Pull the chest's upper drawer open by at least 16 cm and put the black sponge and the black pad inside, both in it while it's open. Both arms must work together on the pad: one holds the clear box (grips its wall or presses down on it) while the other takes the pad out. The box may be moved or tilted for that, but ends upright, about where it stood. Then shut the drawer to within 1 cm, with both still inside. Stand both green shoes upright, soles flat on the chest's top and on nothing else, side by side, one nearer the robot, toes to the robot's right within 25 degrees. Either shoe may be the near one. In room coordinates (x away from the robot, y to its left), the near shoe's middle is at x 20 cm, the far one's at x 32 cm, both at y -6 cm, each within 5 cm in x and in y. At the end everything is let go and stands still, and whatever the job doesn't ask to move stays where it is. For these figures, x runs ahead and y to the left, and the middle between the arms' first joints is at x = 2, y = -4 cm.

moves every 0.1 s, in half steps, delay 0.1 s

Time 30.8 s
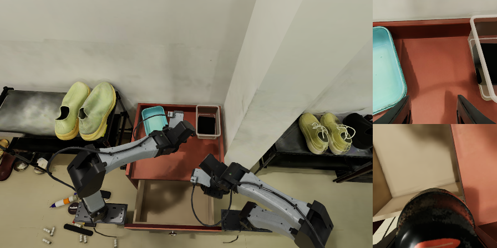C559 R532726298479598507518497598049 L502709366508562578600496493041

R481524463496472514500 L614528522511488492500
R477514480496484512500 L592524519511490494500
R475508494495492509500 L551510509509490495500
R476508497495496509500 L527494506508492497500
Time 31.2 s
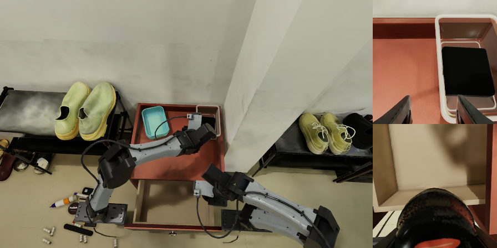C559 R532728294476597506508496600049 L518715369508560580600494495041

R479508495493496509500 L512488502508492497500
R479508495493498509500 L510488499506494499500
R480508495493498507500 L510490499506496499500
R480508495493498507500 L510490499506496499500
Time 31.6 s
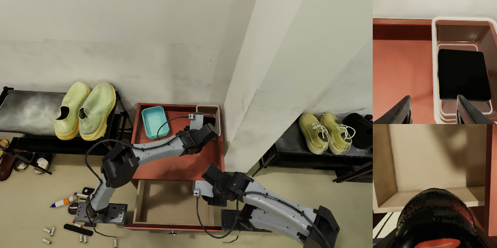C559 R532728294476597506508496600049 L518715370507559580600493496041

R480508495493498507500 L510490499506496499500
R480508495493498507500 L510490499506496499500
R480508495493498507500 L510490499506496499500
R480508495493498507500 L510490499506496499500
R484508496493498505500 L512492498
R490508497495498503500 L510496497
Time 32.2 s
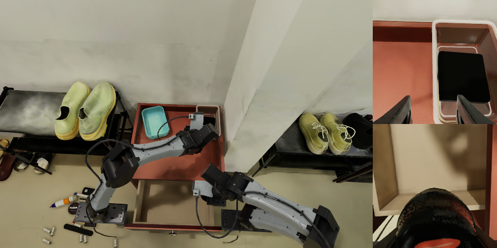C559 R530728293474596504507498600049 L519713370507557582600492497041

R494504497 L504504499
R496504497 L500508500
L500508500
L500508500
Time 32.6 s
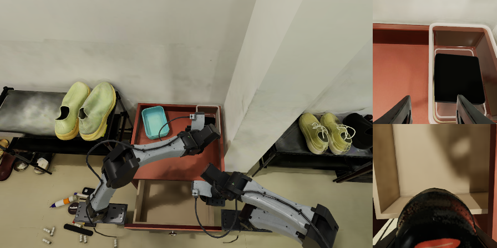C559 R530728293473596503507498600049 L519713370507556582600492497041

L500508500
L500506500
hold
hold
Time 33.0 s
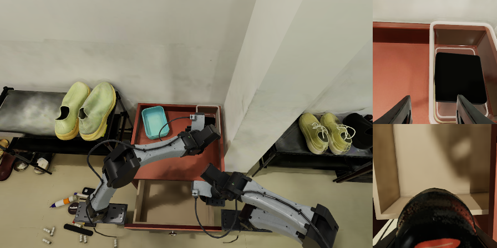C559 R530729293473596503506499600049 L519714370506557582600492498041

hold
hold
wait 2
R476524499499502494500 L503524510
R450548495498502488500 L505544521
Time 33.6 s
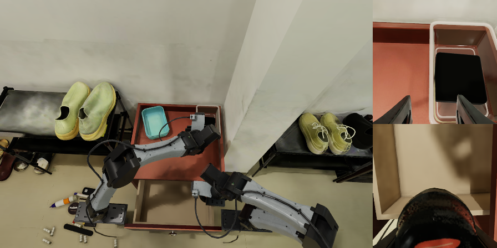C559 R529729293473596502505499600049 L519714370506557582600493498041

R424576495501504482500 L508562527
R410590505505508480500 L507566533
R411598517510512487500 L506556529
R407598527515514496500 L500548528503502496500
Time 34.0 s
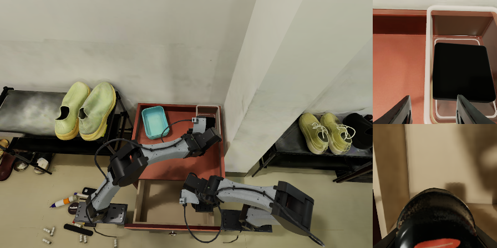C559 R522744287489599493501507600049 L521723371505558582600495498041

R418604535518512503500 L497548524
R428612536517510507500 L493556517
R443604534517510510500 L492548513
R447596533514508514500 L489542508
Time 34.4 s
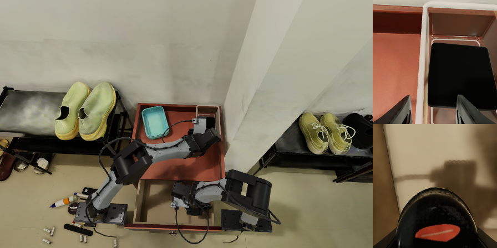C559 R514767287496600495504505600049 L523726374507555583600491498041

R461574529514506512500 L485540506495504503500
R474560525513504508500 L483540504493504505500
R483550522511504506500 L483540504493504505500
R489550519510504503500 L483540504493504507500
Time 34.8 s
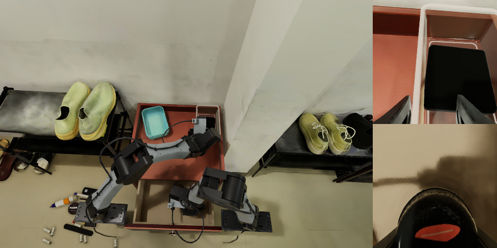C559 R510778289491600497505504600049 L523726374507554584599490498041

R493534517510504501500 L483540504493504507460
R495518518510504499500 L483540504493504507460
R495508518510504499500 L486542500491506505481
R495508518508504499500 L503542496488510498500
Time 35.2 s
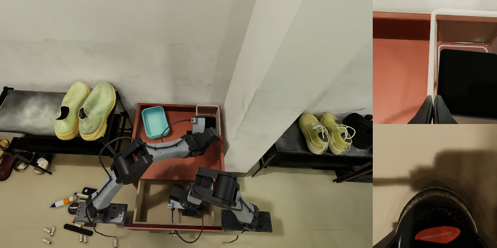C559 R510781289491600497505504600049 L520726375503553585600495500004

R497508518508504499500 L503542494488508496500
R498508516508504499500 L503542494488508496500
R498508516508504499526 L503542494488508496497
R498508516508504499526 L503542494488508496497
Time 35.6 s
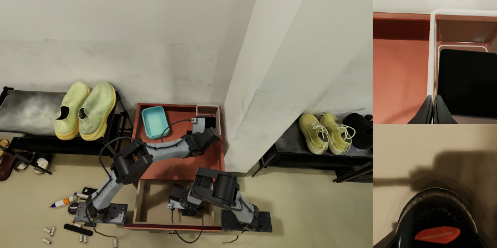C559 R510781289490599497505503600059 L520726375503553585600495500004

R502506514508504497515 L503542494488508496497
R506506513507504495500 L503542494488508496497
R508504511507504495500 L503542494488508496497
R506504511505504495500 L503542494488508496497
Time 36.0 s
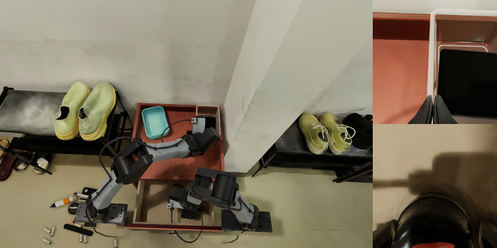C559 R509782289489599498505502600074 L520726375503553585600495500004

R506504511505502495500 L503542494488508496497
R507504509505502495500 L503542494488508496497
R505466509505504495500 L501516494495508495497
R503430510505504495500 L499488496499510496497
R501382510505506495500 L491466493501516494497
R499352510505506495500 L481446491505520493497
R505342507503508490500 L462440480503534492497
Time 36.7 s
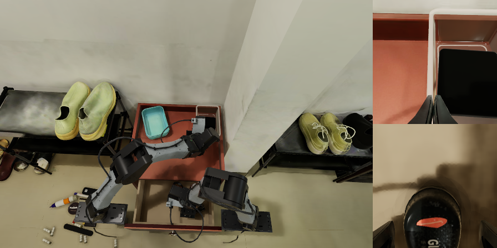C559 R506768290486599500506501600074 L519726374505553585600497496004

R516344504502508484500 L449434476505544491498
R533348507501510480500 L441438477506554487498
R547350511499510480500 L444444480506558485498
R566356532499516482523 L456450480507564483498
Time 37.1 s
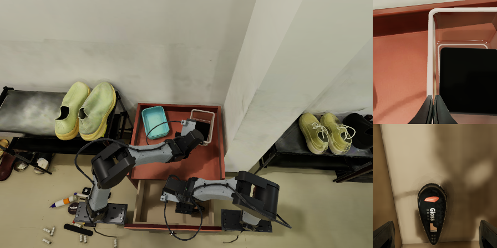C559 R503744291484599501508500600074 L506724368519557580597499478004

R579364552496522483523 L465456475505568482498
R598384579496528487513 L472468472505566482498
R605400588493526491500 L478482469504564484498
R610414591493524495500 L492496471506552485498
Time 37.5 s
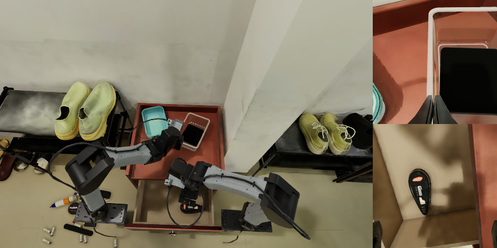C559 R513727305486599504526500597097 L496724366538558572590496456004

R603418588492520499500 L502506472504544486498
R590420588492518503500 L512504473504534488498
R582422591491516507500 L514500474501526492498
R560436602491516507500 L512498475499522492498
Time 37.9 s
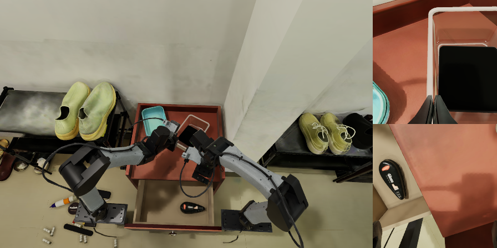C559 R526718322485599505541501591097 L495725366547555569584494447004

R543456607487518506500 L507498479499518492498
R510478611485516506500 L505498480499514494498
R488488613487518506500 L503496482501512494498
R465498614489518506500 L503496482501512494498
